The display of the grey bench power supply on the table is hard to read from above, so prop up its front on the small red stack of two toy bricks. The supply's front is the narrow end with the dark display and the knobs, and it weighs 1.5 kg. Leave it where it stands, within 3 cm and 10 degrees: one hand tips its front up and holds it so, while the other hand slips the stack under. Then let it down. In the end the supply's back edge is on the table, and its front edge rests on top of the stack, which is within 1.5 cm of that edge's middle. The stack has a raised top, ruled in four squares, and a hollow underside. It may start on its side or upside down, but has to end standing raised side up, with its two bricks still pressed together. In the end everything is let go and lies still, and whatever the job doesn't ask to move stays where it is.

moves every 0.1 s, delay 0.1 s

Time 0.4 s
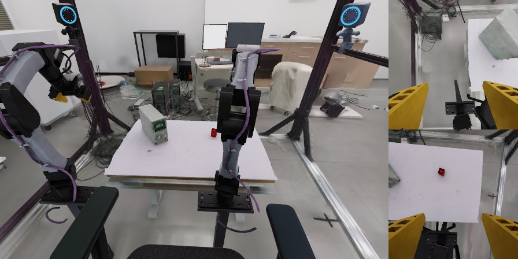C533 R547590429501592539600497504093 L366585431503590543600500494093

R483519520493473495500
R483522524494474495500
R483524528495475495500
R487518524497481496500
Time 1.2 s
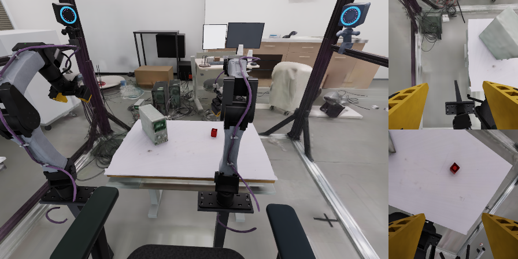C533 R537607443494598521588495548093 L366585431503590543600500494093

R489523530498482495500
R489522529498483495500
R488523531498482495500
R488523531498482495500
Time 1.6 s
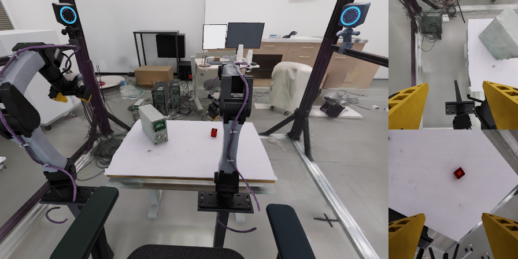C533 R534616449495599515580495560093 L366585431503590543600500494093

R489521529498483496500
R489524528497482495500
R489526528496481495500
R490521524497483496500
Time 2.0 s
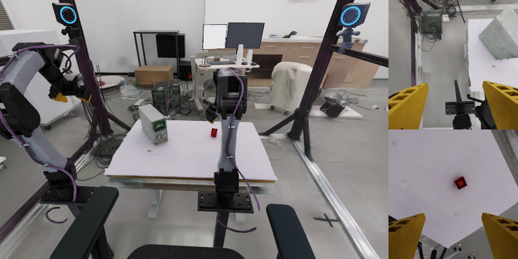C533 R531625458496599510569495572093 L366585431503590543600500494093

R490523523496481496500
R491522520495481495500
R492520518495483496500
R493520512494483496500
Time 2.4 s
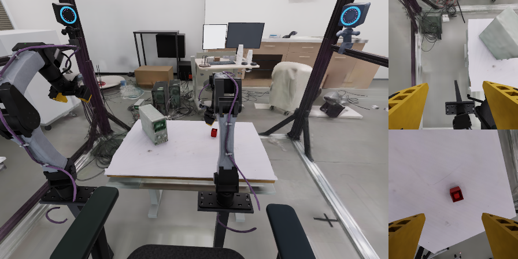C533 R528633466498600507556495582093 L366585431503590543600500494093

R495517506493484496500
R496514504493485496500
R496513500493487496500
R496510495493490497500
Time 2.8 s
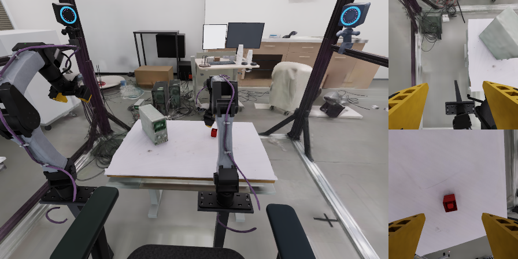C533 R527639472501600505544495590093 L366585431503590543600500494093

R497509492492490497500
R498509493492489497500
R498510494491488497500
R498512492490488497500
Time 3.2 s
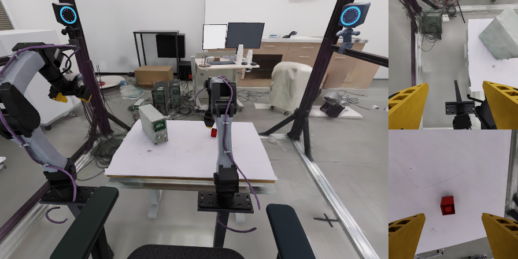C533 R527640473503600504537495593093 L366585431503590543600500494093

R497512491490488497500
R498509489491491498500
R498505489492494498500
R498503489493496499500
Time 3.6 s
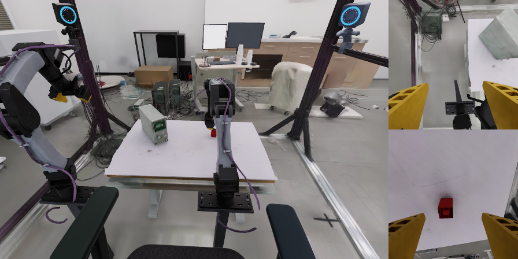C533 R526643473504600501529498596093 L366585431503590543600500494093

R498502489494497499500
R498503489493497499500
R497503489493498499500
R497503489494498499500
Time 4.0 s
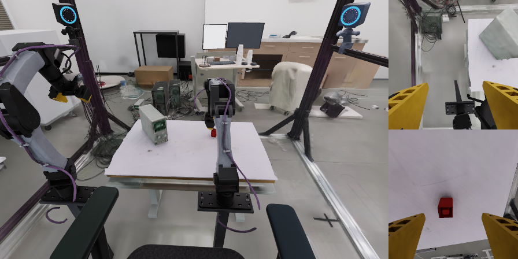C533 R527643474505600501528498596093 L366585431503590543600500494093

R497503489494498499500
R497504489494498499500
R498504489494498499500
R498504489494498499500
R498504489494498499500
R498504489494498500500
R499509487492499494474
R501515486490500488474
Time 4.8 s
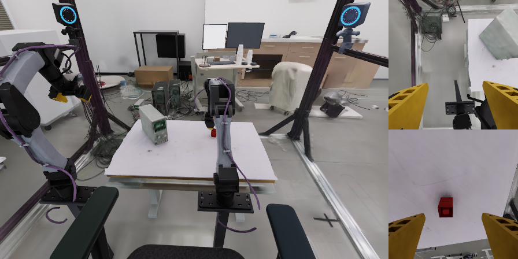C533 R527643473505600501528498596087 L366585431503590543600500494093

R502520486489502483487
R504522486489503480500
R508519488490505479500
R510514489492506480500
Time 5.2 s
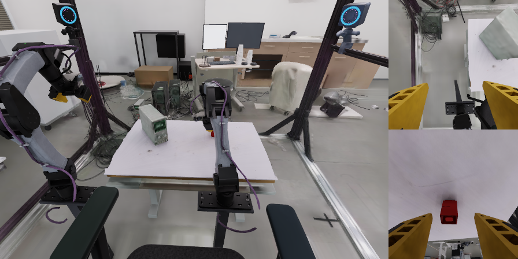C533 R526649471520598494526501597068 L366585431503590543600500494093

R511509491493506483500
R510507490494505487500
R509506490494504490500
R507507489494504491500
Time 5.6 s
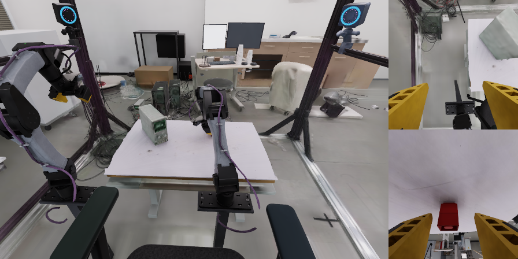C533 R528653471533594490529500596068 L366585431503590543600500494093

R506509490494503492500
R504510490494503492500
R504506491495502494500
R503503491496502495500
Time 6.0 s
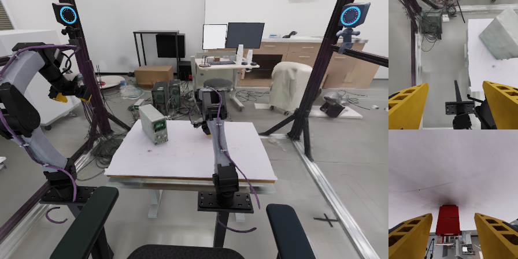C533 R529655470537592488530500595068 L366585431503590543600500494093

R503500492496502496500
R503501491496502497500
R502501491496502497500
R502501491496502497500
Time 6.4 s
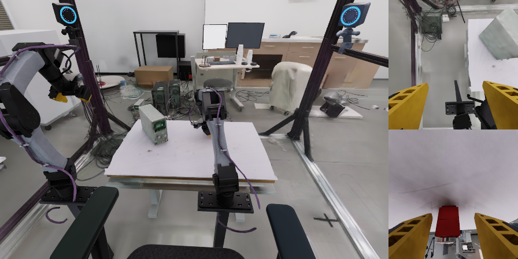C533 R530655470538592488531499595068 L366585431503590543600500494093

R502501491496502497500
R502501491496501497500
R502501491496501497500
R501501491495501498500
R501501491495501498500
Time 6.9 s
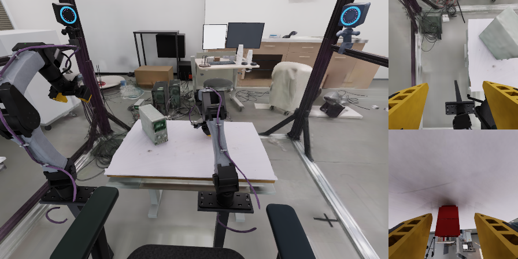C533 R530655470539591488531499595068 L366585431503590543600500494093

R501501491495501498500
R501501493496501498500
R501501493496501498500
R501501494497501498500
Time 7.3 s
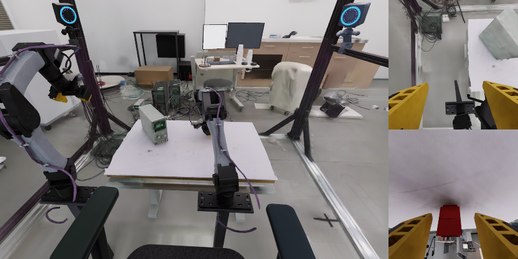C533 R530655470539591487532500595068 L366585431503590543600500494093

R501501494497501498500
R501501494497501498500
R501501494497501499500
R501501494496500499500
R501501494496500499500
R501501494497500499500
R501501495497500499500
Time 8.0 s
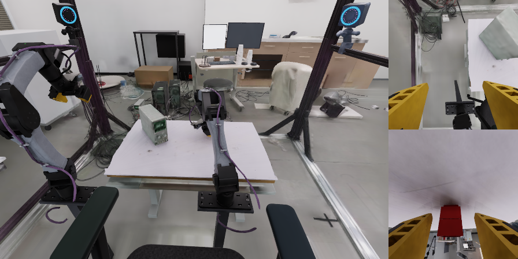C533 R530655469540591486532500595068 L366585431503590543600500494093

R501500496
R501500496
R501500496
R501500496
R501500496
R501500496
R500500497
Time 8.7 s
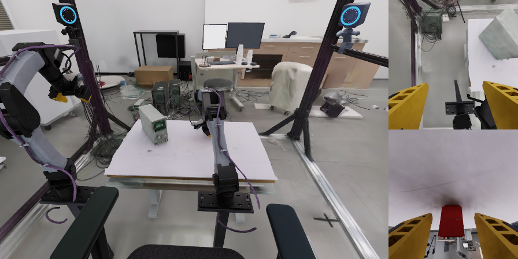C533 R530656469540590485532501595068 L366585431503590543600500494093

hold
hold
hold
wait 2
R500500500500498500460
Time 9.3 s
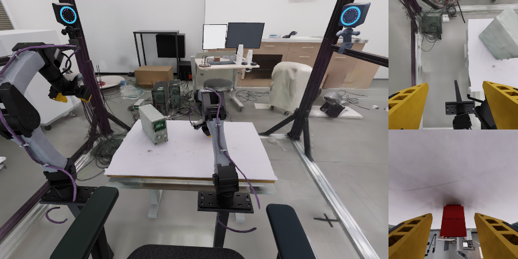C533 R530655468540590484532502595068 L366585431503590543600500494093

R500499500500495500460
R500499500500495500460
R500500500500496500468
R500500501501497500469
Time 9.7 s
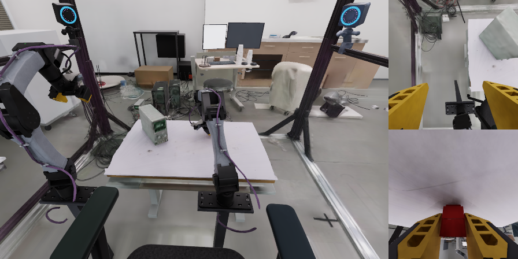C533 R530656468541590484530503595033 L366585431503590543600500494093

R500500501501497501469
R499493494504499506490
R497486487507500511490
R488481480511503517490
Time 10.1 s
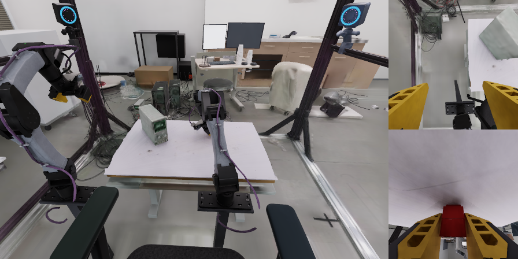C533 R530655465541590484530503595033 L366585431503590543600500494093

R477476483516504523490
R467473489520506526490
R460474492522507526490
R463480497520506522490
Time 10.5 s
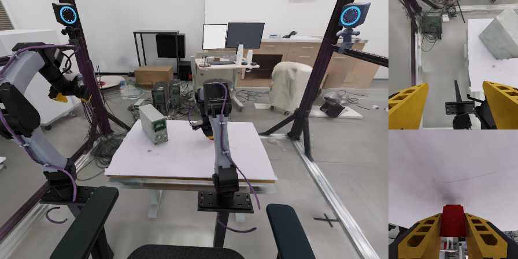C533 R525651456527596488533502594033 L366585431503590543600500494093

R460484495518506521490
R455485494518506521490
R453484491517506521490
R451481492518507522490
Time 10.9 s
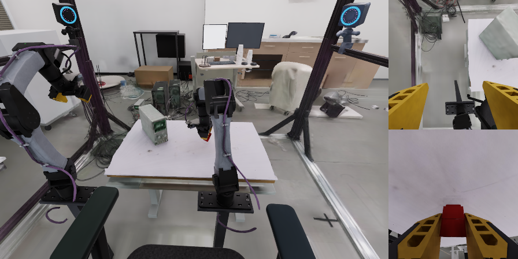C533 R516649450513599497539498592033 L366585431503590543600500494093

R450481494518507522490
R449482493518507522490
R459484498515506519490
R458484498515506519490
